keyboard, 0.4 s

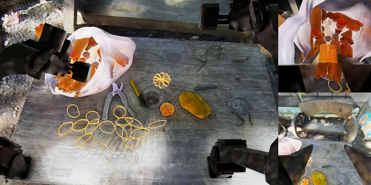R 241 425 487, -2 62 78, 100 1 2, 86. L -236 633 454, 15 86 48, 96 -1 -29, 43. Camera 718, 0 87 50, 100 0 0

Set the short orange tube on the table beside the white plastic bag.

L> a2 r22 s10 j1 x5
